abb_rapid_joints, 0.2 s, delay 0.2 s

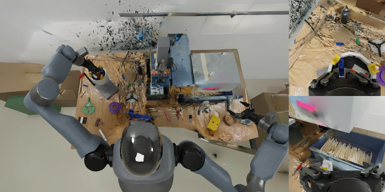R joints -120 39 108 93 37 -24 -76, 294 -572 282, 70 40 -60, 49 -87 -2, 103. L joints 109 54 -44 -68 -84 11 59, 593 328 241, 16 -35 -92, -90 -44 1, 13. Camera -16 -15 1283, 36 1 -93, -1 -100 -1
T_ROB_R: MoveAbsJ [-119.8,39.1,107.8,93.0,36.9,-24.1,-76.5], vmax, fine, tool0;
T_ROB_R: g_MoveTo 103.2;
T_ROB_L: MoveAbsJ [109.2,53.8,-43.6,-67.5,-83.7,10.9,58.5], vmax, fine, tool0;
T_ROB_L: g_MoveTo 13.4;

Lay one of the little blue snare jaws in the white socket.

T_ROB_L: MoveAbsJ [109.9,53.7,-43.7,-67.5,-83.7,10.5,58.0], vmax, fine, tool0;
T_ROB_L: g_MoveTo 0.0;
